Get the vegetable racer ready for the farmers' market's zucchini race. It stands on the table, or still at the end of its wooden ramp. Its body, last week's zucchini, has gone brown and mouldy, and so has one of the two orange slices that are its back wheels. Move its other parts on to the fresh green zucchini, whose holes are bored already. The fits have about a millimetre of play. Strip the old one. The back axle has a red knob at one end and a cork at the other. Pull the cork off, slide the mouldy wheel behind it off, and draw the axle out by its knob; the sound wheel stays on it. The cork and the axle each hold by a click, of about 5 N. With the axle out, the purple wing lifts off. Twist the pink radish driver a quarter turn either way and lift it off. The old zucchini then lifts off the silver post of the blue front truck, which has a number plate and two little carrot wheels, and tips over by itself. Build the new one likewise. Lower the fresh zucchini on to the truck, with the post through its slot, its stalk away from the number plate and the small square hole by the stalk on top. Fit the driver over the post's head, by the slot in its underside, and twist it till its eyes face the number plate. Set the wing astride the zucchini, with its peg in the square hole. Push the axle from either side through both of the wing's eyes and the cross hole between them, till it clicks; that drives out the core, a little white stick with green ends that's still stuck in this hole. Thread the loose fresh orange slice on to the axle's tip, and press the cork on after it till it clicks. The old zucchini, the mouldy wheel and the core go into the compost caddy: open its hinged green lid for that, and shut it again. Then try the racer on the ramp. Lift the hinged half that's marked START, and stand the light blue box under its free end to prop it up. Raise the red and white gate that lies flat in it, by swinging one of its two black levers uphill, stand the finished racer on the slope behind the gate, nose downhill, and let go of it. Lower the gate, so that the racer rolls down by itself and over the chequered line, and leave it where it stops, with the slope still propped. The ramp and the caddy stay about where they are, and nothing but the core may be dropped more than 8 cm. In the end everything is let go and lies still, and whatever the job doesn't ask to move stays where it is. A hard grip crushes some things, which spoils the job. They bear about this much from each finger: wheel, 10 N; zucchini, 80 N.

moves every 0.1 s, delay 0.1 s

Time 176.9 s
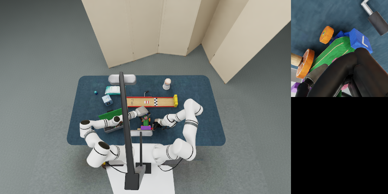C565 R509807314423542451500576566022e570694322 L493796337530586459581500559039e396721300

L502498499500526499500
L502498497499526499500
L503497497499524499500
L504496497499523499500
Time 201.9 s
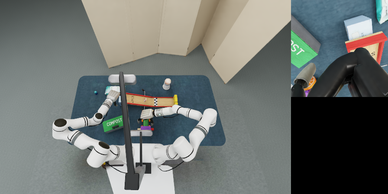C565 R494776318492576435402505518097e592701306 L435762366520598499530495595090e380681290

R502517491506487503500
R502518493503491502500
R502512498501497500500
R501505500
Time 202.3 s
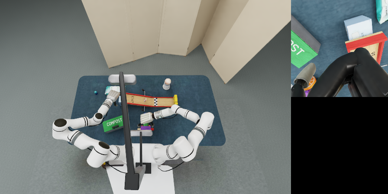C565 R495781314500581441400499499097e590711304 L435762366520598499530495595090e380681290

R502503502
R502503502
R502502502
R502502502
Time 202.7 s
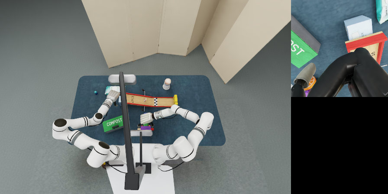C565 R495782314500580441400500499097e590711304 L435762366520598499530495595090e380681290

R501502502
hold
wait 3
R500509500
R499517500501499500500
